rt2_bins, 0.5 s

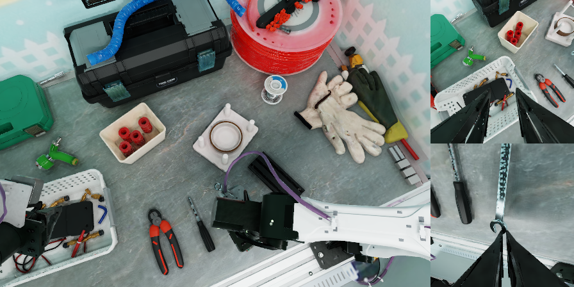R 128 -59 47, -3 17 -98, 13 -98 -18, 6. L 317 290 201, 47 -33 -82, -57 -82 0, 40. Camera 142 11 753, 29 -13 -95, -39 -92 0

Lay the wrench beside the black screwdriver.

0 128 128 113 129 128 128 255 128 128 128 128 128 128 145
